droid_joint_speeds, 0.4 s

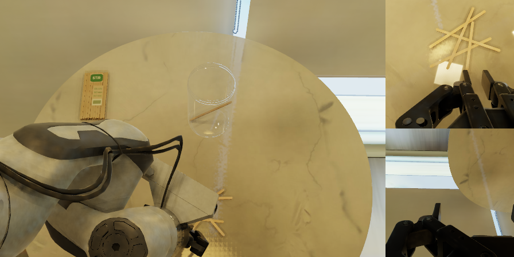R joints -5 -63 -7 -162 -2 126 -10, 342 -362 376, 45 1 -89, -1 100 1, 88. L joints -17 -7 -17 -162 87 179 89, 286 17 100, 38 -21 -90, -53 -85 -3, 21. Camera -3 -2 958, 51 0 -86, 0 -100 0

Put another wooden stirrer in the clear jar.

[0.00, 0.00, 0.00, 0.00, 0.00, 0.00, 0.00, 0.00, 0.05, 0.25, -0.25, 0.08, 1.96, -0.26, -1.80, 0.75]
